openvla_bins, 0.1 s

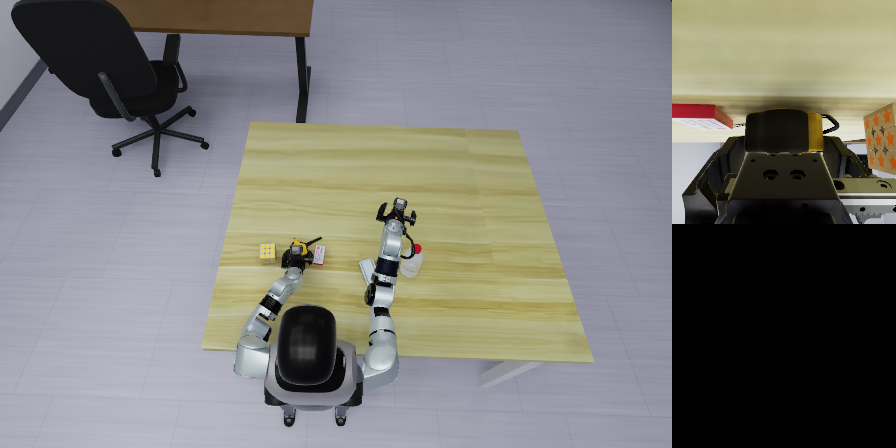R 199 -48 1161, 29 -48 83, -94 -29 16, 80. L -129 96 1277, 0 -46 89, -100 -2 -1, 67. Camera 1160, 2 -54 -84

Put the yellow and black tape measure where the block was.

128 128 128 128 128 128 255 128 128 128 128 128 128 86
